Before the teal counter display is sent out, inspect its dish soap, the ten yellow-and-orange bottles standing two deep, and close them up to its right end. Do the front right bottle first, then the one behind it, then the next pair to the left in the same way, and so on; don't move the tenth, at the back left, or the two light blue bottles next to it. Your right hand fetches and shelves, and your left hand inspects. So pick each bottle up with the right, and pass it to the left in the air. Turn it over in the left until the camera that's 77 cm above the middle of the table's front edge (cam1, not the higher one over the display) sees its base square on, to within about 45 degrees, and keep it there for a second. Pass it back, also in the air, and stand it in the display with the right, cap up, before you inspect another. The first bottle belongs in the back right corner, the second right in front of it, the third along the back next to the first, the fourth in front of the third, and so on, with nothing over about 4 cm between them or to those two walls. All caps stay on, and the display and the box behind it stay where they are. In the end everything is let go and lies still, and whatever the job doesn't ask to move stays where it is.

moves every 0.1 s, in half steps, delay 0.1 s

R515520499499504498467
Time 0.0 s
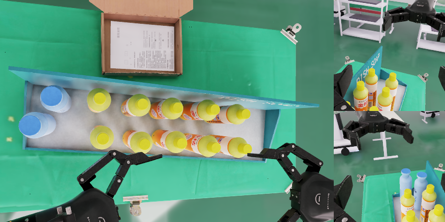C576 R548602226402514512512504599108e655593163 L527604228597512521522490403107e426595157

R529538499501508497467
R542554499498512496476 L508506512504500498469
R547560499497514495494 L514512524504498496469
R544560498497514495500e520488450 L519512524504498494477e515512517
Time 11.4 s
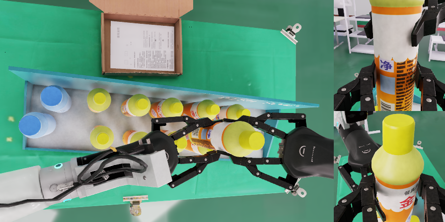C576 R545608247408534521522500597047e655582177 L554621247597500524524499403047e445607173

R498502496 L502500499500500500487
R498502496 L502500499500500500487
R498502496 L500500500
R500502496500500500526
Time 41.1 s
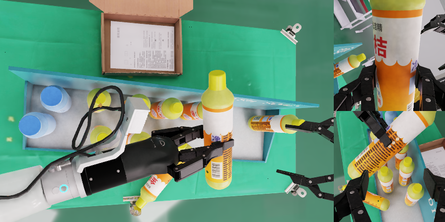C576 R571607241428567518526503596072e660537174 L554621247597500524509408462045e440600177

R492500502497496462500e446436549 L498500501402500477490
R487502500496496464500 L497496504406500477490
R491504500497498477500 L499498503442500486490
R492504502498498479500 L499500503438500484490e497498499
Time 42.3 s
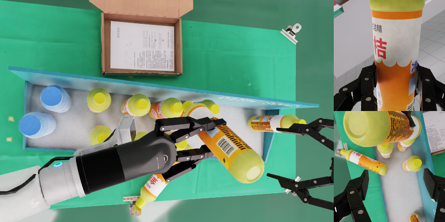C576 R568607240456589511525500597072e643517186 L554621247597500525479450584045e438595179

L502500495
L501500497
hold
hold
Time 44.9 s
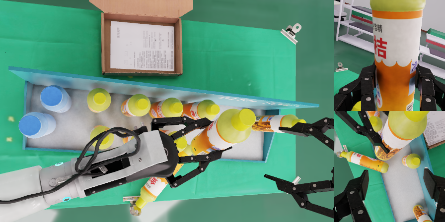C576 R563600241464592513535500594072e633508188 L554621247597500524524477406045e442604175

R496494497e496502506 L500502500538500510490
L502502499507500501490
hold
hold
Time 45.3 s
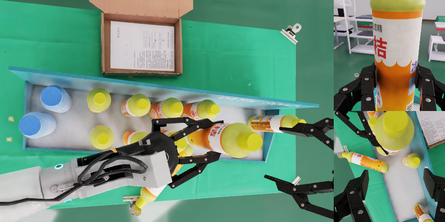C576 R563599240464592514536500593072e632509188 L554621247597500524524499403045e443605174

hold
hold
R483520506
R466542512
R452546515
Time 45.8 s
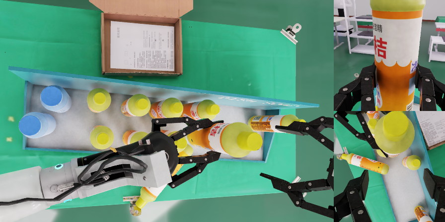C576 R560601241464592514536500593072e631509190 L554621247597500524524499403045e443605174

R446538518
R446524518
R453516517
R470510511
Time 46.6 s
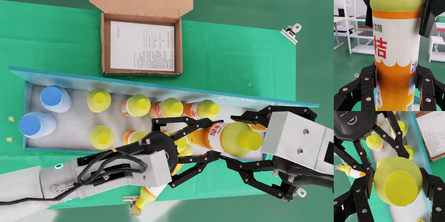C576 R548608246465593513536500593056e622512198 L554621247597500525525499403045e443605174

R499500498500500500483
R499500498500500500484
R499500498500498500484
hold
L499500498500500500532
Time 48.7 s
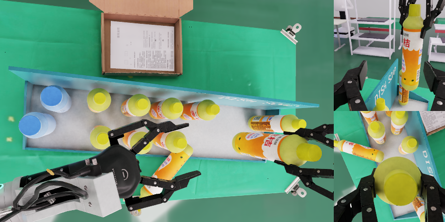C576 R578612240465593514537500593048e644519186 L536611243597499525525500403075e433598169

R547506495 L500506500
R544510494500504500490 L500504500
R555516490500504500490
R572524487
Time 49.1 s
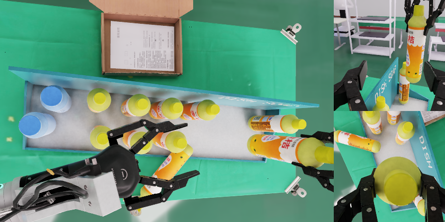C576 R589615239465593515538500593048e651522181 L536612243597500525525500403075e433598169

R543514492
R541520493499506503490
R550528488
R566538485501506502490
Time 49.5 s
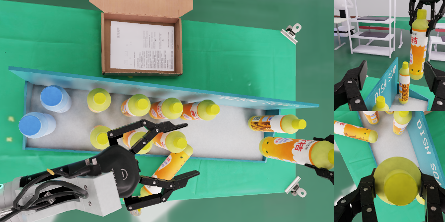C576 R599619237465592515539500592048e656526176 L536612243597500525525500403075e433598169

R539524489
R534530492
R539542494500502500490
R555554488498506501490
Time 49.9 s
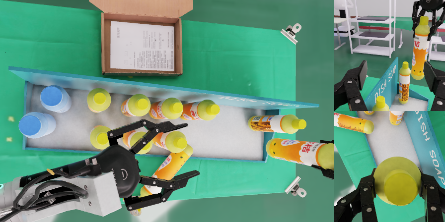C576 R609625235465592516541499591048e661532171 L536612243597500525525500403075e432598169

R531532491 Le496490506
R526538494498506501490 Le496490506
R529552495 L496494504
R538566488498504501490 L499496503
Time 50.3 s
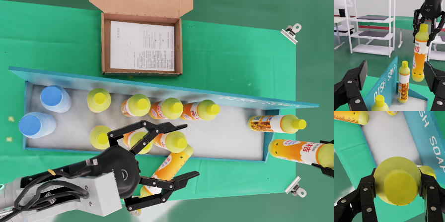C576 R616634234465592517543499590048e663536167 L536612243597500525525500403075e432597169

R523542488
R517544494499506503490
R516558496
R521574489498504501490
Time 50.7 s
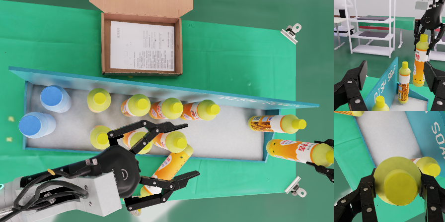C576 R621644234465592518545499589048e665541165 L536612243597500524524500403075e432597169

R514548488
R509546491
R507560496500504500490
R512574492
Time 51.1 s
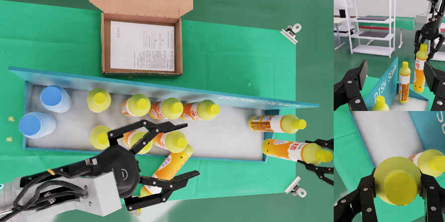C576 R624655233465592519546499589048e666545164 L536612243597500525525500403075e432596169

R505548488
R503542492
R499546498
R502550495498502501490
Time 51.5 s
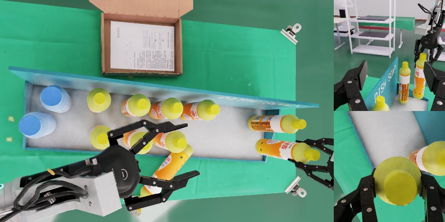C576 R625665232466592519547499588048e666548165 L536612243597500525525500403075e432596169

R500542491
R499524494
R498520496
R497520499
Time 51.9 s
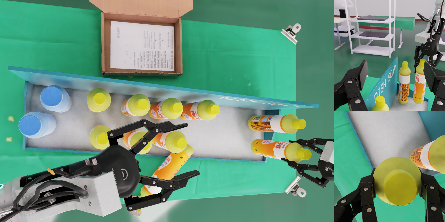C576 R626672232466592519548500588048e666550166 L536612243597500525525500403075e432596169

R498520496
R496516496
R496516497
R497516499
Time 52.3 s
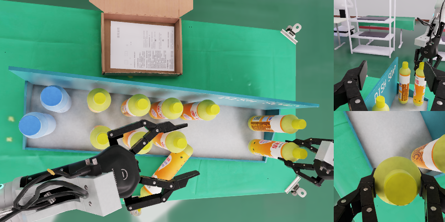C576 R626676232466592519548500588048e665551167 L536612243597500525525500403075e432596169

R497516499
R496510500
R496504500
hold
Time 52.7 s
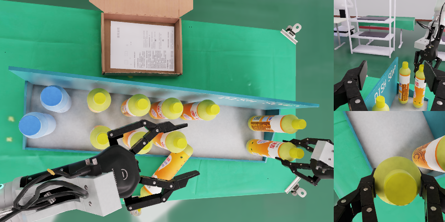C576 R626679231466592519548500588048e665553168 L536612243597500525525500403075e432596169

hold
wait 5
R500498500500500500518
R500498500500500500518
R500494500500500500514
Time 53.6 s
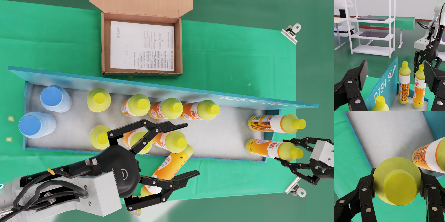C576 R625678232465592519548500588056e665552168 L536612243597500525525500403075e432596169

R502494495
R507476492
R514462488
R510430493506500508500
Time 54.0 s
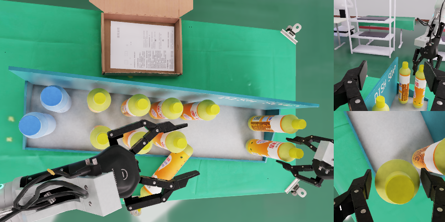C576 R625675231465592519548500588065e666551167 L536612243597500525525500403075e432596169

R503408492510500515500
R478424495512502523500
R453452499516502528500
R462480492508502521500
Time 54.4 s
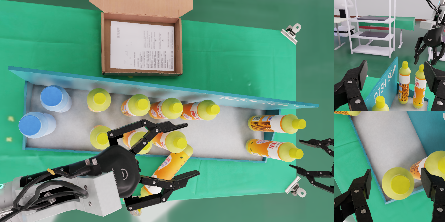C576 R621659232453585525546499589065e668550158 L536612243597500525525500403075e432596169

R463502485506502521500
R441508489512500525500
R459518480505504520500
R461528479503502519511
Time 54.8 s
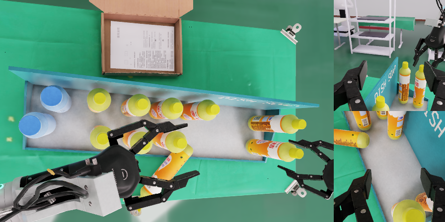C576 R610656232439573533545498589065e669553154 L536612243597500525525500403075e432596169

R448534486508500525511
R452538479502502521507
R448544477500502522500
R439542486508498525500
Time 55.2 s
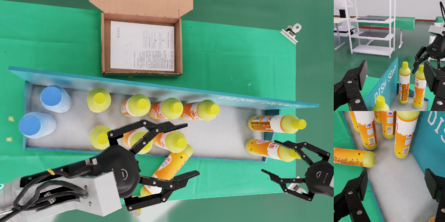C576 R601660232429560538546497589075e668559157 L536612243597500525525500403075e432596169

R445546478502498521500
R446544473500498518500
R454534485504498518500
R461532484502498517500
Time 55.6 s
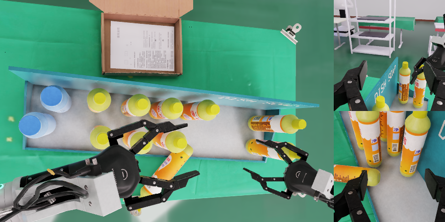C576 R591666232422547541546497589075e665572162 L536612243597500525525500403075e432596169

R464528482500498513500
R475516486499498507500e487536496
R481514489500498504500
R487514491500498504500
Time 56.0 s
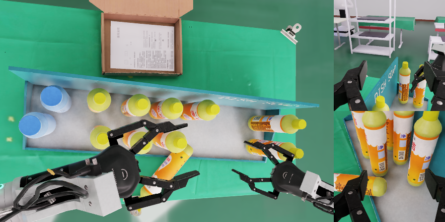C576 R586670231418540542545499589075e660584164 L536612243597500525525500403075e432596169

R481514489501498506500
R481510494501498506500
R482512491501498506500
R481512494501500506500
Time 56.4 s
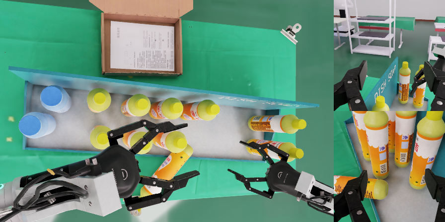C576 R584671231417536542545499589075e657590165 L536612243597500525525500403075e432596169

R482510491
R490506489
R499504494e493510499
R500504496e494510501
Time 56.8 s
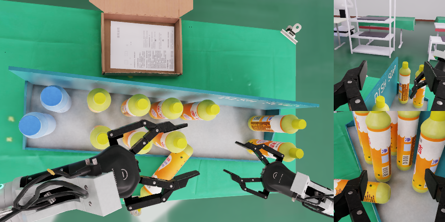C576 R582673230416534542545500589075e654594165 L536612243597500525525500403075e432596169

R499504494
R497502495
R498502496
Re494508501
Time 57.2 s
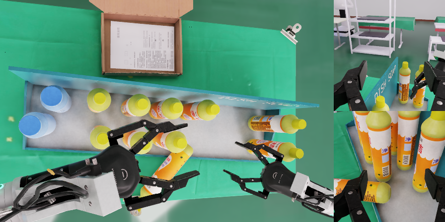C576 R582673230416534542545500589075e654594164 L536612243597500525525500403075e432596169

Re494508501
Re494508501
Re495508503
R495506494500492496508e500496509
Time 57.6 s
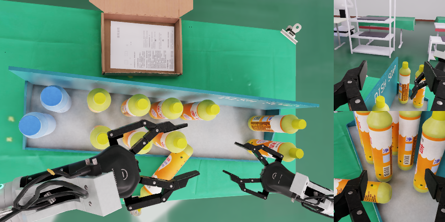C576 R581673230416534542545500589075e654594165 L536612243597500525525500403075e432596169

R488510490500486491508e504482518
R478510491502480486505
R474514484499474480500
R478514487500472478500
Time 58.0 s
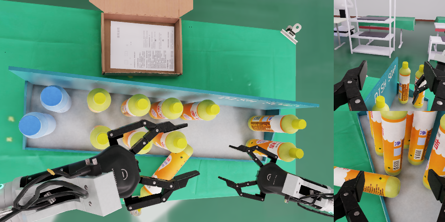C576 R578677225415542531534499594081e655590169 L536612243597500525525500403075e432596169

R476512492505472478500
R473512491505472478500
R472512489505470478500
R473512491507470479500
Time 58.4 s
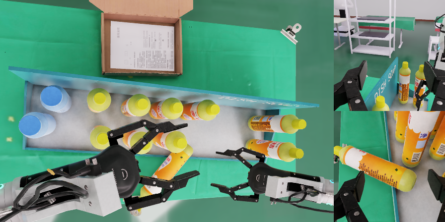C576 R573681220418556514513495599081e655581177 L536612243597500525525500403075e432596169

R469514491507470479500
R467514487507468479500
R465512488508468480500
R465512488508468480500
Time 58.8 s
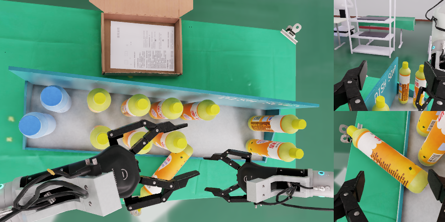C576 R568686216427568499491492599081e652573186 L536612243597500525525500403075e432596169

R465514488510468479500
R466514490511466481500
R465514488511466481500e450476552
R463516489511468481500e443474551
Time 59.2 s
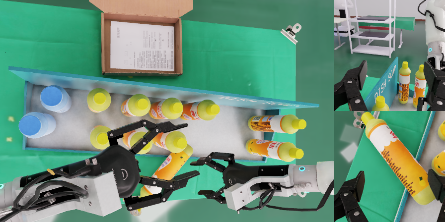C576 R563690213439579488469491595081e643567196 L536612243597500525525500403075e432596169

R462514486512466483500
R463516489511466481500
R462516490513466482500
R461514493514466484500
